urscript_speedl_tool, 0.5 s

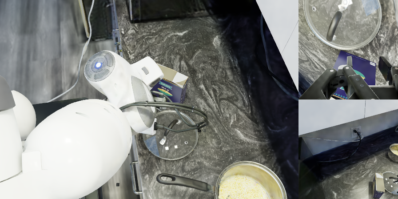R 8 842 508, 31 91 28, -93 24 27, 48. Camera 943, 0 85 53, 100 0 0

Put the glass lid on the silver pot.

speedl(in_tool([0.057, -0.100, -0.010, -0.18, 0.02, 0.39]), a=5)
rq_move(116)
